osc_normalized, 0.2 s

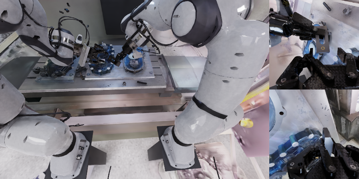R 538 58 144, -13 66 -74, -78 39 49, 21. L 547 134 179, 24 -81 -54, -29 47 -83, 65. Camera -112 -10 683, 58 -8 -81, -8 -100 5

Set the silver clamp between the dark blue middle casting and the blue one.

[0.000, 0.000, 0.000, 0.000, 0.000, 0.000, 1.00, 0.021, -0.047, -0.033, -0.010, 0.003, -0.003, -0.50]
